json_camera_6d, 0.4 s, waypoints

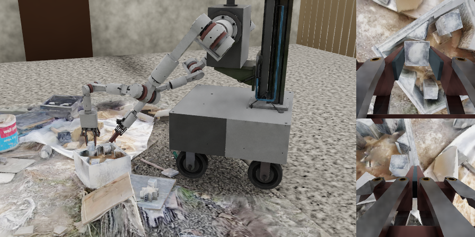R -370 119 2135, -63 77 0, -38 -31 87, 0. L -461 131 2024, -3 86 51, 100 2 3, 35. Base. Camera 995, 0 -94 -34
{"right": {"position": [-0.370, 0.119, 2.135], "rotation": [-0.674, -0.550, -0.493, -0.380, -0.313, 0.870], "gripper": 0.000}, "left": {"position": [-0.461, 0.131, 2.024], "rotation": [-0.010, -0.513, 0.858, 0.999, 0.022, 0.025], "gripper": 0.035}, "base": [0.000, 0.000, 0.000]}

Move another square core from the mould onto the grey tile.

{"right": {"position": [-0.370, 0.119, 2.135], "rotation": [-0.675, -0.551, -0.491, -0.379, -0.311, 0.871], "gripper": 0.000}, "left": {"position": [-0.421, 0.076, 1.965], "rotation": [-0.267, -0.506, 0.820, 0.961, -0.073, 0.268], "gripper": 0.000}, "base": [0.000, 0.000, 0.000]}
